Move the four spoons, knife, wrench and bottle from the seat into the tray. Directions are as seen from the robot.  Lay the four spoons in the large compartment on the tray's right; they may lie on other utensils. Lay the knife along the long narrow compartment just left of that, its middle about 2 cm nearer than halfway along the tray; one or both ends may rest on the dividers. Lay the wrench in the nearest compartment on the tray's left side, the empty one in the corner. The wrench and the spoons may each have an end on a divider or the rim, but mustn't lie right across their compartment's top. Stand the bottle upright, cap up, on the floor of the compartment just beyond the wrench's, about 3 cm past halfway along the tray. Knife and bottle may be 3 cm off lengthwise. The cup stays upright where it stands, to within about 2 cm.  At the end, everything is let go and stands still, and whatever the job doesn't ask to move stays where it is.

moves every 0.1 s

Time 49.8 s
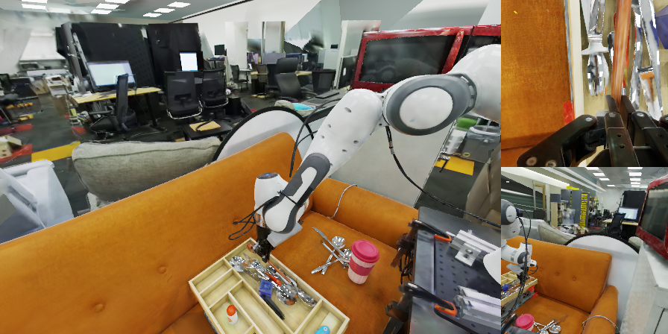C530 R507677375496598482422486439009e583528357

R491516498
R492512498
R493508498
R494506498
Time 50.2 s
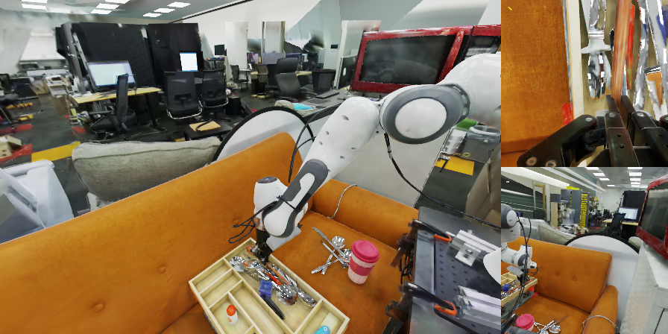C530 R506681375496598482421486440009e583532357

R495504498
R495502498
R496502498500501500516
R496501497500501499516
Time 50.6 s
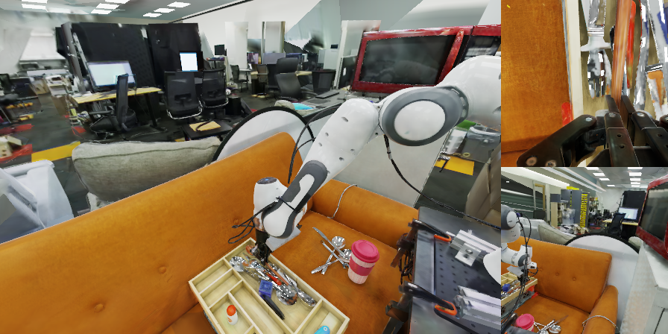C530 R506681375496598482422486440014e583533357

R497501497500501499515
R498501497500501499505
R500500497
hold
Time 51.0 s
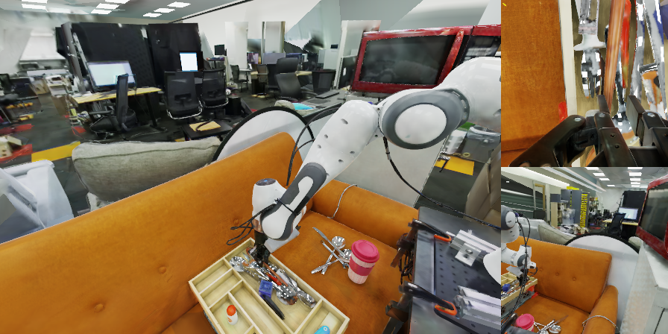C530 R505682374496598483422486440024e582533356

hold
R502499501
hold
hold
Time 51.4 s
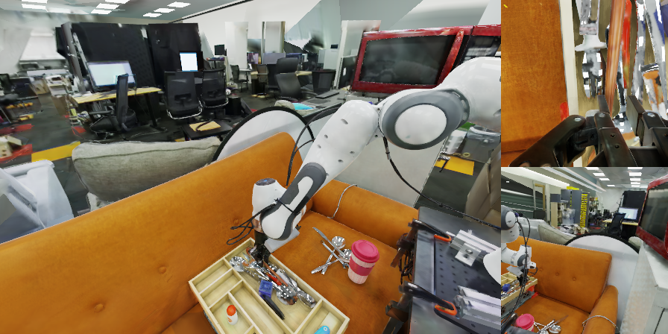C530 R505682374496598483421487440024e582533356

hold
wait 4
R500492500
R500485500
R502466501500501500500
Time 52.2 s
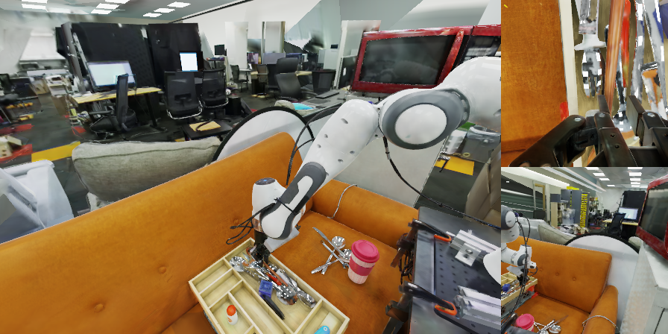C530 R504681375496598483421487440024e582532356

R506449502
R525439511501503499500
R545435519501504498500
R570451530502506497500
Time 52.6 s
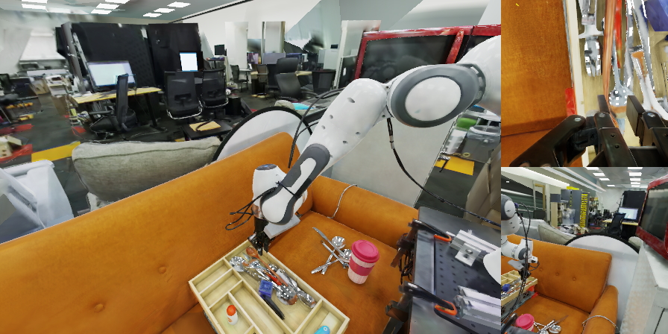C530 R507668380495599484419487443024e585521357

R586468537503507497500
R593488540504507497500
R593503540504506498500
R588513538505506498500
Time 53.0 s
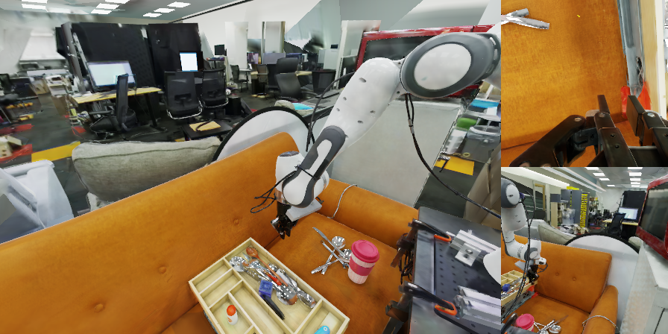C530 R531665395499599487413493451024e592510364

R583518538505506499500
R578523537505506499500
R574526538505506499500
R571533538505505500500
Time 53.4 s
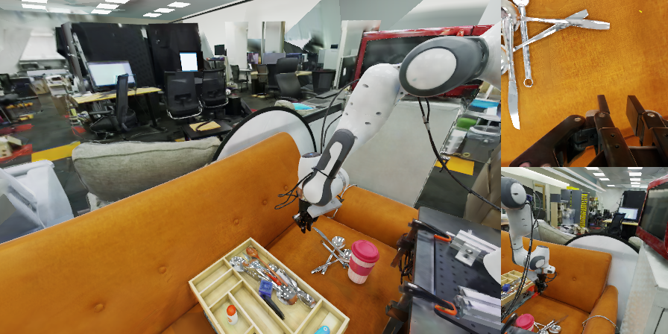C530 R556672407502600491408498460024e598512371

R569538539505505500500
R567544539504504500500
R565548539504503500500
R556549538504501501500
